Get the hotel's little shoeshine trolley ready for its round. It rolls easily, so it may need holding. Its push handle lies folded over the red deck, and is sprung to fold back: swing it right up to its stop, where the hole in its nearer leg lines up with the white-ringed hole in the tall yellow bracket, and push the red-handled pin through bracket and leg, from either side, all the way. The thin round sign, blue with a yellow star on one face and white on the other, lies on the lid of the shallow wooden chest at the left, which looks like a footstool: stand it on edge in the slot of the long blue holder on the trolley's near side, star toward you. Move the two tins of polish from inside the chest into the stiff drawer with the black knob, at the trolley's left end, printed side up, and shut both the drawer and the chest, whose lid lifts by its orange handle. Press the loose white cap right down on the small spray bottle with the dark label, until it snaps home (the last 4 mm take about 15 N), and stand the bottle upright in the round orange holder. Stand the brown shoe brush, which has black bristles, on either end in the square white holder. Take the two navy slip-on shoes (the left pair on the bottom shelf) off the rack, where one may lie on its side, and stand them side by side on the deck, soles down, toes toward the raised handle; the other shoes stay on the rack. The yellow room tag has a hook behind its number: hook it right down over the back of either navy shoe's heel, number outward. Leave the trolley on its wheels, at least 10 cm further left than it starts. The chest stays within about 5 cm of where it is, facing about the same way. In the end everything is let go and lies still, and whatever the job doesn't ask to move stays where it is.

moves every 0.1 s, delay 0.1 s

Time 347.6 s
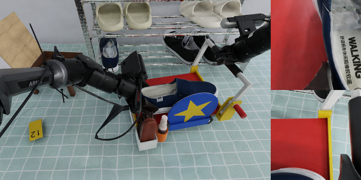C546 R569585365489582556598499520026 L512601338578561510512500401070

L498514501
L497515500
L497515500
L497513500
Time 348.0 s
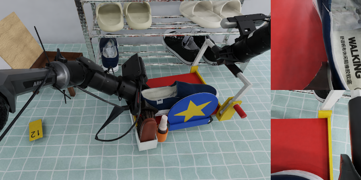C546 R569585365489582556598499520026 L513604338579561508510500401070

L497514500
L496514500
L496513500
L496511500
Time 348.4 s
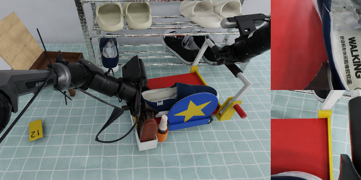C546 R569585365489582556598499520026 L513605337579561508509500400070

L496510501
L496510501
L496510501498499501514
L496510501498499501513
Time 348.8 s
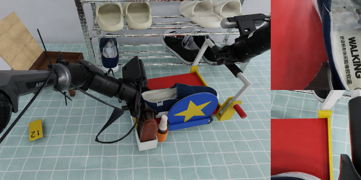C546 R569585365489582556598499520026 L513605337579561508509500400072

L496510501498499501510
L495511500498499502500
L494512500498500503500
L494513500498500503500
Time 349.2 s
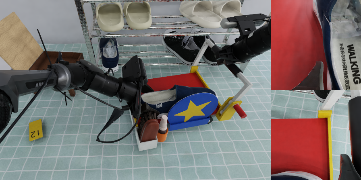C546 R569585365489582556598499520026 L513604338580559508510500401082

L494513500498500503500
L494513500498500503500
L494513500498500503500
L494513500498500503500
L495513499498500503500
L496511499498500502500
L498508498
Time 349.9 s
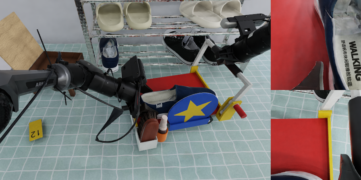C546 R569585365489582556598499520026 L512605338580560508511499401082

L498507498
L498507498
L498507498
L499507498
L499507498
L499506498
L499506498
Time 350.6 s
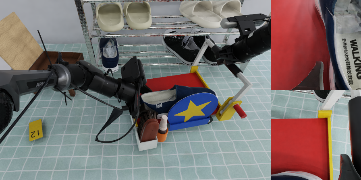C546 R569585365489582556598499520026 L512606338579560508511499401082

L499505498
L499505498
L499505498
L499505498
L499504498
L499504498
L499504498
L499504498
L499504498
L499504498
L499503499
L499502500
hold
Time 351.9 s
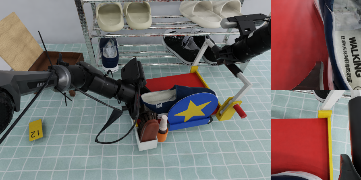C546 R569585365489582556598499520026 L512607337579561507510498401082

hold
L496490500500498501500
L492479500500496501500
L488465500500493501500
L486454500500491500500
L484449500499488501500
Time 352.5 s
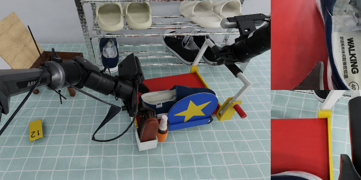C546 R569585365489582556598499520026 L509599337577562512516499401082

L482447501498486501500
L482458504495485505500
L483470507492484508500
L484482508489484511500
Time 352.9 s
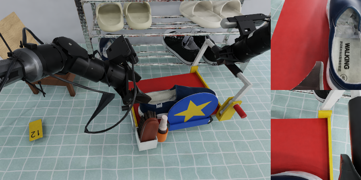C546 R569585365489582556598499520026 L503587338571568519531494405082

L484488509489484512500
L486489508489484511505
L487492508490483511505
L488496513493481508500
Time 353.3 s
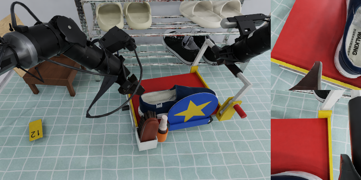C546 R569585365489582556598499520026 L497585341557580521549488414086

L489498518498480505500
L490499525503478502500
L491498530507477500500
L491499532509476499500
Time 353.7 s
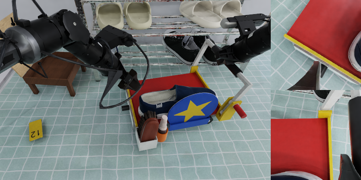C546 R569585365489582556598499520026 L492587347546583531568490427086

L491500531510476499500
L491499530510476499500
L491497530511476498500
L491498531511476498500
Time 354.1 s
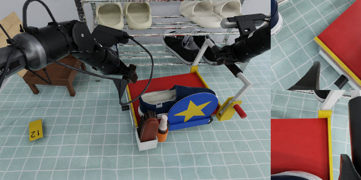C546 R569585365489582556598499520026 L488589355534581548585496448086

L491499531510476498500
L491499531510476498500
L491499530510477498500
L493497530511477498500
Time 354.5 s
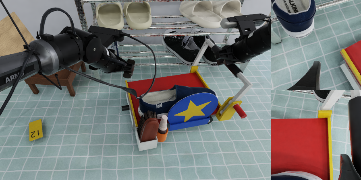C546 R569585365489582556598499520026 L482592365514577563597502476086

L494494531512478498500
L495492531512478497500
L495491529511480497500
L497492521509485498500
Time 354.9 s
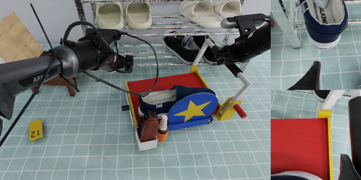C546 R569585365489582556598499520026 L479593373499571571600503499086

L498492517508488498500
L499492515507490498500
L500492514506490498500
L500492512505492499500
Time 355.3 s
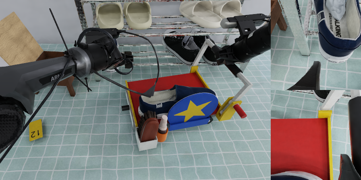C546 R569585365489582556598499520026 L476594378488566574599503514086

L501492510505493499500
L501492510505493499500
L501492510505493498500
L502492509505494498500
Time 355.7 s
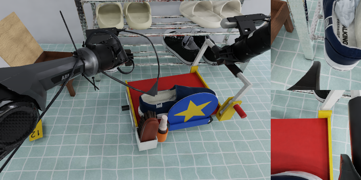C546 R569585365489582556598499520026 L475595380482564574598503521086

L503491506504497499500
L504491504503499499500
L505491503503500499500
L506491503503501499500
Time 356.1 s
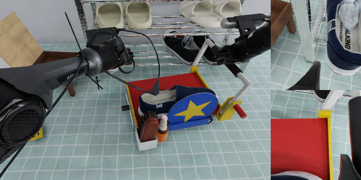C546 R569585365489582556598499520026 L475595381480564575597503524086

L506491503503501499500
L506491503503501499500
L506491502503501499500
L506491502503501499500
L506491502503501499500
L506491502
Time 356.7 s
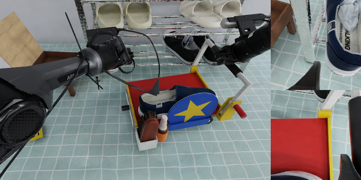C546 R569585365489582556598499520026 L475595382480563575597503524086

L505492502
L505492502
L505492502
L505492502
L505492502
L505493501
L504493501
L504493502
L504493502
L504493502
L504493502
L504493502
L504493502
L504493502
L503494501
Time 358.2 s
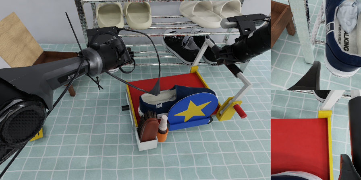C546 R569585365489582556598499520026 L475594382480562576597502524086

L502496501
L501497500
L501497500
L501497500
L500497500
L500497500
L500497500
L500497500
L500497500
L500498500
L500498500
L498507510504500500500
L496515519507500501500
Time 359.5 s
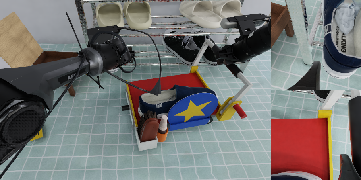C546 R569585365489582556598499520026 L476593383480560578597501524086

L495523525508501501500
L494526524507502502500
L493524519505501502500
L493520515503501501500
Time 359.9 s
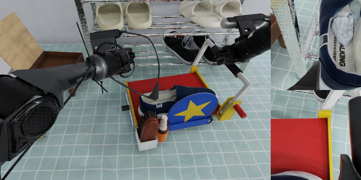C546 R569585365489582556598499520026 L475599390480553583597501523086

L494517513502501501500
L495514511
L495511510
L496507508
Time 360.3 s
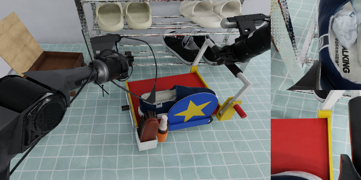C546 R569585365489582556598499520026 L475603394481551584598502521086

L496506508
L496506509
L496507510
L497506508
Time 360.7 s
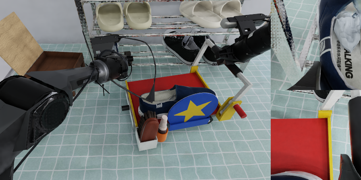C546 R569585365489582556598499520026 L474604396481551584598501522086

L497505505
L498504503
L498504502
L498504502500500500460
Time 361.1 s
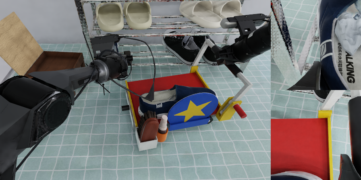C546 R569585365489582556598499520026 L474605397481550584598501522086

L498504502500500500460
L498504501500501500460
L498504501500501500460
L498504501500501500460
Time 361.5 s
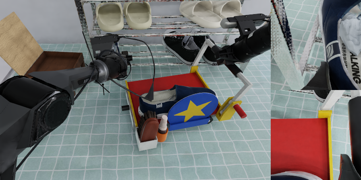C546 R569585365489582556598499520026 L473605397480550584597501522072

L498504501
L498504501
L498504501
L498503501
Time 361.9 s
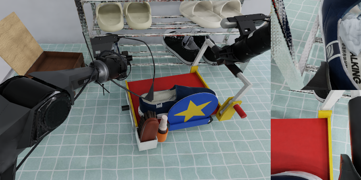C546 R569585365489582556598499520026 L473605397481550585597500522072

L498504501
L498504501
L498503501
L498504501
L498503501
L498504501
L498504501
L498504500
L498503500
L498494497
L498486494500501500490
L499480488500504500490
L500475484499507500490
L503474478498513500490
L504473475497518500490
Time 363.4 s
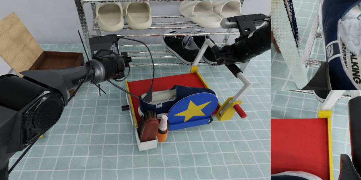C546 R569585365489582556598499520026 L474603391485553583599502516072

L505473472498522500490
L505474470499524499490
L505474468502524499490
L506474467504525498490
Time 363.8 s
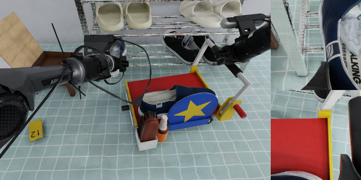C546 R569585365489582556598499520026 L475599381505558581600504491072

L507473466506525497490
L508472465508525497490
L509471463512525497490
L510470462514524497490
